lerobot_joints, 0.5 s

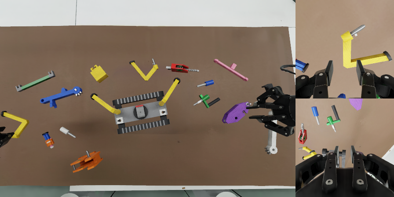R joints -8 -15 5 -122 22 104 68, 473 -337 266, -3 33 -94, -97 -23 -5, 29. L joints 33 -16 -13 -147 -4 136 -120, 398 597 94, 3 4 -100, 54 84 5, 43. Camera 462 0 748, 11 0 -99, 0 -100 0
{"right_j1.pos": -7.9, "right_j2.pos": -14.6, "right_j3.pos": 4.6, "right_j4.pos": -121.9, "right_j5.pos": 21.8, "right_j6.pos": 103.8, "right_j7.pos": 68.3, "right_grip.pos": 33, "left_j1.pos": 32.8, "left_j2.pos": -15.9, "left_j3.pos": -12.7, "left_j4.pos": -147.5, "left_j5.pos": -3.6, "left_j6.pos": 136.2, "left_j7.pos": -120.3, "left_grip.pos": 49}

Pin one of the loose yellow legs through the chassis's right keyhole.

{"right_j1.pos": -7.9, "right_j2.pos": -14.6, "right_j3.pos": 4.6, "right_j4.pos": -121.9, "right_j5.pos": 21.8, "right_j6.pos": 103.8, "right_j7.pos": 68.3, "right_grip.pos": 33, "left_j1.pos": 34.0, "left_j2.pos": -11.6, "left_j3.pos": -13.6, "left_j4.pos": -146.3, "left_j5.pos": 0.4, "left_j6.pos": 137.6, "left_j7.pos": -122.4, "left_grip.pos": 49}
